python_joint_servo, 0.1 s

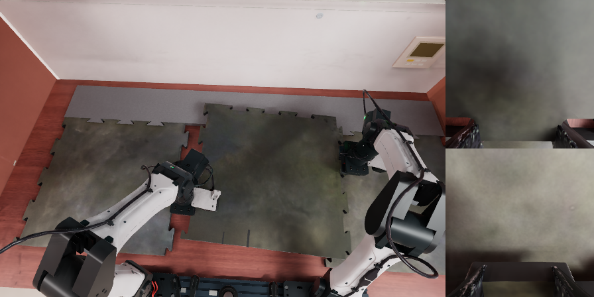R joints -17 117 89 -59 -2 77, 382 -359 64, 6 3 -100, -100 7 -5, 44. L joints -26 89 53 -52 -3 68, 237 141 64, 6 2 -100, -100 7 -6, 45. Camera 43 17 832, 45 3 -89, 6 -100 -1
right.servo_j([-0.304, 2.043, 1.549, -1.027, -0.041, 1.346])
right.gripper.move(0.044)
left.servo_j([-0.448, 1.555, 0.922, -0.907, -0.049, 1.187])
left.gripper.move(0.045)

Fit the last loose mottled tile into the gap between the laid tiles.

right.servo_j([-0.208, 2.004, 1.421, -0.984, -0.015, 1.409])
right.gripper.move(0.000)
left.servo_j([-0.359, 1.432, 0.748, -0.898, -0.029, 1.238])
left.gripper.move(0.000)
